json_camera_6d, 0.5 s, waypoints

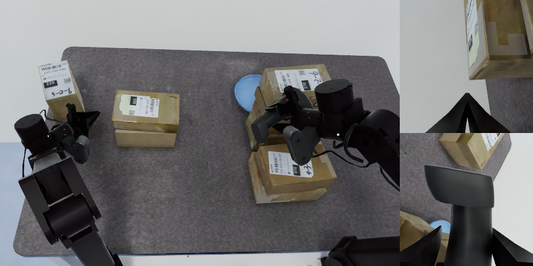R 174 -38 741, -57 -14 81, -42 -80 -44, 47. L -295 -54 883, 54 -55 64, -20 65 73, 0. Camera 911, 11 -54 -84
{"right": {"position": [0.174, -0.038, 0.741], "rotation": [-0.705, 0.588, -0.398, -0.416, -0.796, -0.439], "gripper": 0.047}, "left": {"position": [-0.295, -0.054, 0.883], "rotation": [0.821, 0.519, -0.239, -0.197, 0.651, 0.733], "gripper": 0.000}}

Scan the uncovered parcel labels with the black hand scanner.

{"right": {"position": [0.344, -0.010, 0.791], "rotation": [-0.935, 0.269, -0.229, -0.286, -0.957, 0.041], "gripper": 0.002}, "left": {"position": [-0.295, -0.054, 0.882], "rotation": [0.821, 0.519, -0.238, -0.198, 0.650, 0.733], "gripper": 0.000}}
